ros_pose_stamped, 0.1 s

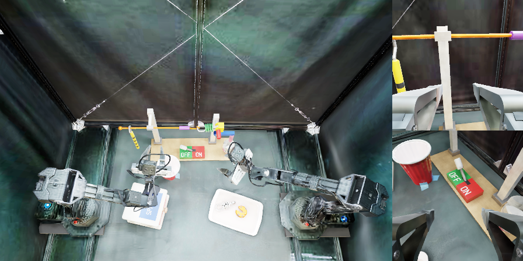R 188 -114 149, 40 71 -58, 87 -50 -1, 61. L 215 164 228, 100 -7 -3, -7 -100 -3, 39. Camera -210 14 1242, 45 -1 -89, 1 -100 2
right_pose: {position: {x: 0.1875, y: -0.1138, z: 0.1492}, orientation: {x: -0.771, y: -0.442, z: -0.394, w: 0.234}}
right_gripper: {position: 0.0611}
left_pose: {position: {x: 0.2147, y: 0.1641, z: 0.2277}, orientation: {x: 0.717, y: -0.034, z: 0.696, w: 0.015}}
left_gripper: {position: 0.0393}

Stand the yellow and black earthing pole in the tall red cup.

right_gripper: {position: 0.0600}
left_pose: {position: {x: 0.2178, y: 0.1962, z: 0.2291}, orientation: {x: 0.712, y: -0.019, z: 0.702, w: 0.000}}
left_gripper: {position: 0.0402}
